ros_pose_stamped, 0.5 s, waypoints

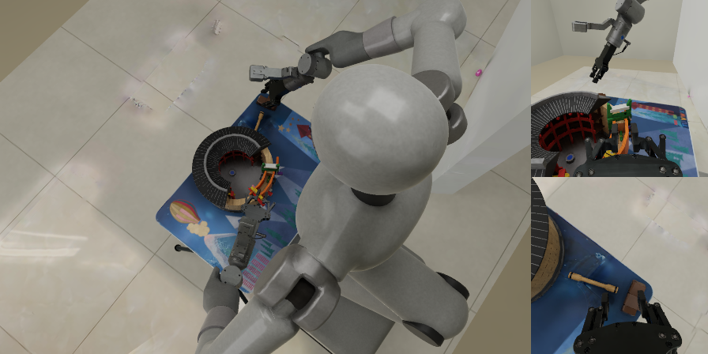R 447 -250 130, 47 30 -83, 66 -74 11, 39. L 235 33 186, 35 -93 -9, -94 -35 0, 17. Camera 14 285 1431, 19 -23 -95, -78 -63 0
right_pose: {position: {x: 0.4471, y: -0.2499, z: 0.1300}, orientation: {x: -0.887, y: -0.357, z: -0.288, w: 0.054}}
right_gripper: {position: 0.0395}
left_pose: {position: {x: 0.2347, y: 0.0326, z: 0.1856}, orientation: {x: 0.607, y: -0.419, z: 0.554, w: 0.386}}
left_gripper: {position: 0.0169}

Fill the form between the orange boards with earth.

right_pose: {position: {x: 0.4809, y: -0.2771, z: 0.0682}, orientation: {x: -0.979, y: -0.148, z: -0.139, w: 0.019}}
right_gripper: {position: 0.0398}
left_pose: {position: {x: 0.2352, y: 0.0326, z: 0.1860}, orientation: {x: 0.606, y: -0.419, z: 0.555, w: 0.385}}
left_gripper: {position: 0.0172}
